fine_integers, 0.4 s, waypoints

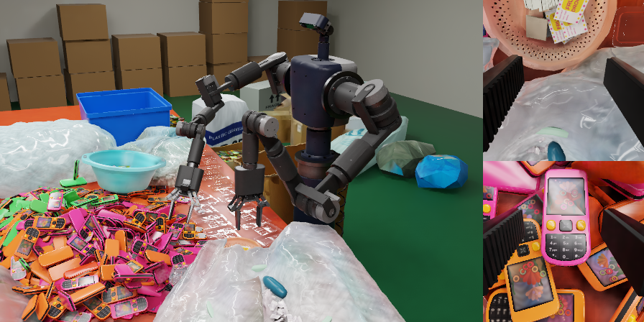R 621 142 88, 40 46 -80, 86 -50 14, 57. L 464 417 172, 2 0 -100, -100 -1 -2, 60. Camera 946 1676 875, -32 -88 -34, -94 34 0
62091,14169,8783,-23981,-14526,-9006,5750,46356,41713,17190,-22250,22013,-255,5955

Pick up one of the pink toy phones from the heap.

63537,15959,5880,-24119,-14506,-9074,5928,46336,41666,17191,-22290,21998,-316,6072
